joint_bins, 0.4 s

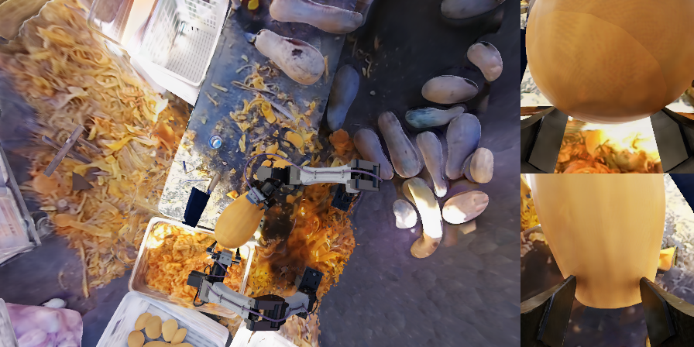R joints 19 94 57 -3 -41 -27, 358 -23 117, 33 81 -49, 92 -40 -4, 70. L joints 11 123 88 -65 70 105, 399 179 80, 12 -93 -34, -99 -10 -6, 87. Camera 328 -4 1307, 5 -12 -99, -92 -39 0

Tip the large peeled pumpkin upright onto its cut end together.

121 123 122 127 121 124 205 123 126 139 106 130 134 255
